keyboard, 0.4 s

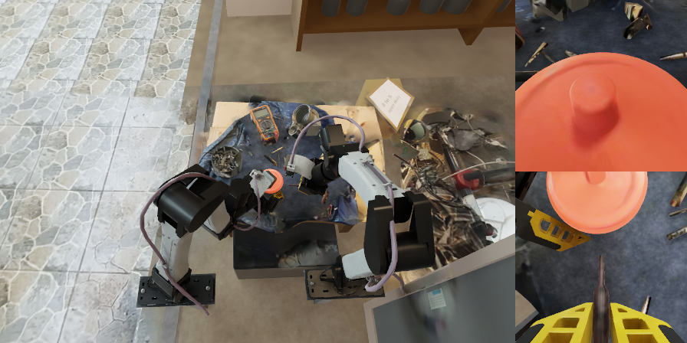R 126 830 393, -40 91 13, 29 -1 96, 10. L 29 897 419, 64 42 64, 70 2 -71, 76. Camera 910, -1 89 47, 100 1 0

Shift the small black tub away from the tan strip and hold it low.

R> x10 L> d6 r7 w4 i1 l1 x19
